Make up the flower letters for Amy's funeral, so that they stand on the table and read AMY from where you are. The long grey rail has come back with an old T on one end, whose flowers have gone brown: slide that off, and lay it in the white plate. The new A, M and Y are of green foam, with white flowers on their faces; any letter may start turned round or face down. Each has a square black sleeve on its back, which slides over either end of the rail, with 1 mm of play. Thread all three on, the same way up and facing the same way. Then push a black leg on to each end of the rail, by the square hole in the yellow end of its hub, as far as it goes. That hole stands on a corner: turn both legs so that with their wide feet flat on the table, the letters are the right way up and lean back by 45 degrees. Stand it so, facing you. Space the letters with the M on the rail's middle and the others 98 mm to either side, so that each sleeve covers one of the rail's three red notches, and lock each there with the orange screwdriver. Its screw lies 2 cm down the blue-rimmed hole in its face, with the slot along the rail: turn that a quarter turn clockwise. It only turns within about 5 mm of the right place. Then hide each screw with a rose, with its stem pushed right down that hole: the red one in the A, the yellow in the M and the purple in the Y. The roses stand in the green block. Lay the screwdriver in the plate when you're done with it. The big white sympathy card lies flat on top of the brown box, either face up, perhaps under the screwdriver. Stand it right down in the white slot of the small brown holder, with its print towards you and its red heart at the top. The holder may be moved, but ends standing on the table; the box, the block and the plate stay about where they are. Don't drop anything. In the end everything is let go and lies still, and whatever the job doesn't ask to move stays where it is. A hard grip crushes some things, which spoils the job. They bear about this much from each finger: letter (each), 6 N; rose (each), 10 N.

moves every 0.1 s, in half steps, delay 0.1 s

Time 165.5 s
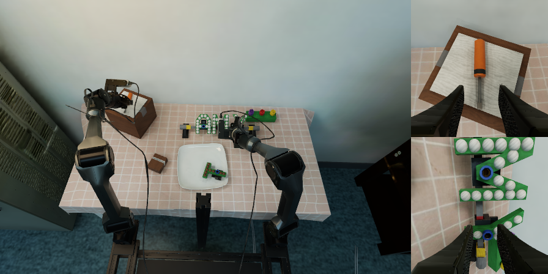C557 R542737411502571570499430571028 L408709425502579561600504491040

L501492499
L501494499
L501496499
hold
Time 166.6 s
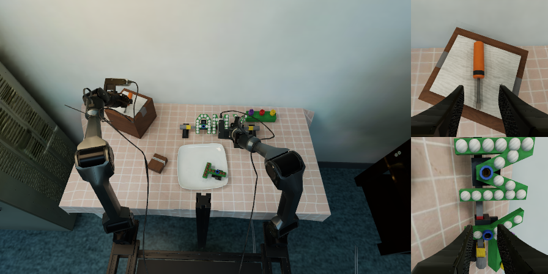C557 R542737411502571570499430571028 L408708427503579562600503492040

L502566558
L503562548
L504554543
L504540534501498501494
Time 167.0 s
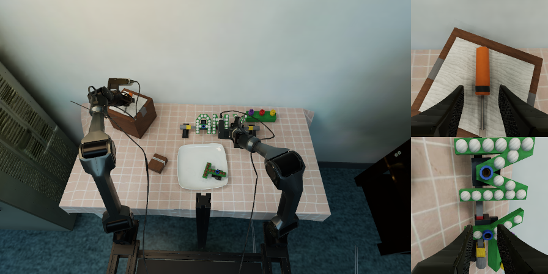C557 R542737411502571570499430571028 L408718435503580560600501492040

L503532527501498501494
L503522519
L504516513
L504512510501498501465
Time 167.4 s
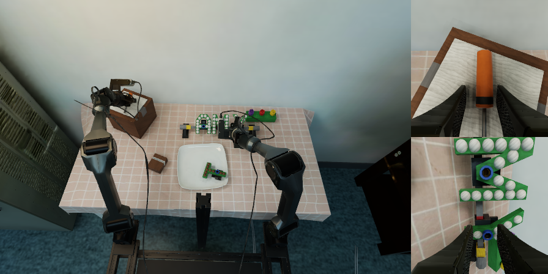C557 R542737411502571570499430571028 L408720437503580560600501493027

L502510509501498501465
L502512509500500503481
L502512509500500503481
L503510506500500503481
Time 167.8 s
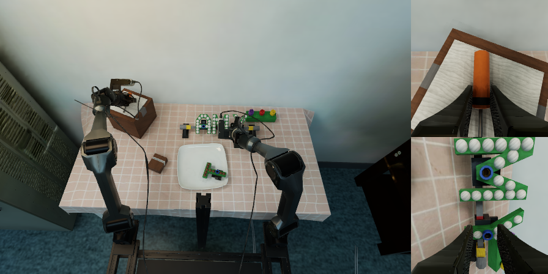C557 R542737411502571570499430571028 L408720438503579561600502493020

L503510503
L501510501
L501510499
L500510497
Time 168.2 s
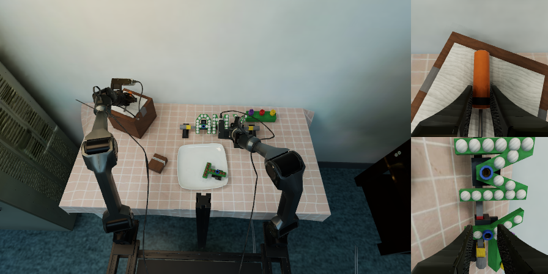C557 R542737411502571570499430571028 L408720438502579561600503494019

L500508497
L500508497
L500508497
L500508497
L500508497
L500508497
L500506497
L501506499
L501506499
L501506499
L501506499
L501506499
L501506499
L501506499
L501504499
L501504499
L501504499
L501504499
L499504499
hold
R482496486499496514500 L499480499499500501490
R466490474499490528500 L499454499501500504490
R436478445495482554507 L496438490514504533490
R413468425494476573507 L494422484530508559490
R401454401489472586507 L524400476550524579490
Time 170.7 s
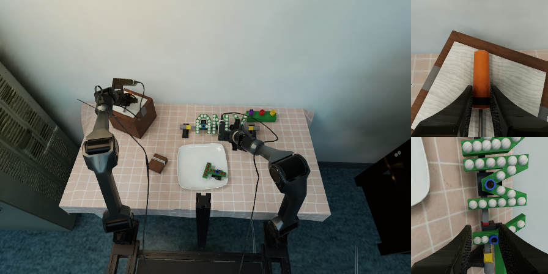C557 R534735404481571568509433574034 L408720436492579561598517491019

R399442386486468589505 L552374474567542585490
R405434370479466587506 L598364468575562573490
R413430360478464583500 L632360458574574560490
R427426355474466578500 L650380442566578543490
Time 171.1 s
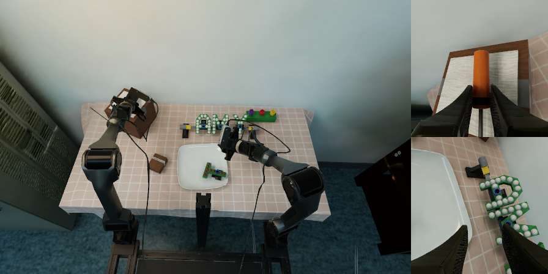C557 R516724381436555553527451583042 L424710429491551586572563470019

R439422353472466577500 L655396429558578534490
R451420355470466571500 L655418412547578519490
R463420358471466567500 L653432401538576512490
R474432383476470551500 L641446388531572504490
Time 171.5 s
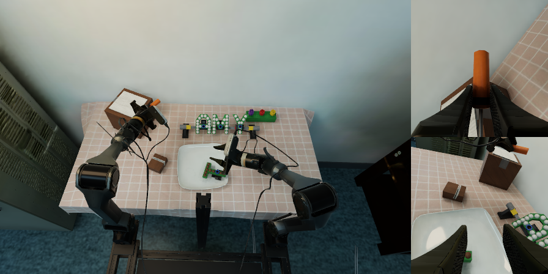C557 R508712357412532534527476593042 L450706414525536590545578456019

R483446404480476540500 L633454379527570503490
R491468443489484524500 L621464368523568498490
R497484470494490514500 L612468362519568497490
R499492487498494507500 L600476355514566495490
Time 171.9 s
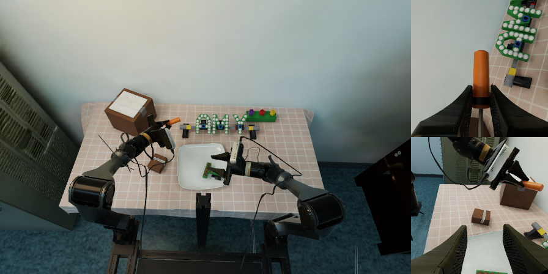C557 R506707349406523526523485596042 L471709391558534574523580445019

R498494491 L590480350510564493490
R498496491 L578484348509560492490
R498496491 L566486350506558492490
R499498493 L548482378505548490490
